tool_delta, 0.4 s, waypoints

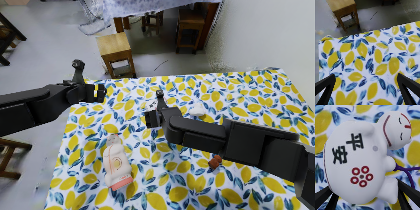R 9 564 263, -18 90 39, 97 10 22, 87. L -258 457 337, 11 74 66, 99 0 -15, 99. Base. Camera 622, 0 86 50, 100 0 0

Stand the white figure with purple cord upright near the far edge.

R526507496486531464459 L522559499472479537499 B500500500
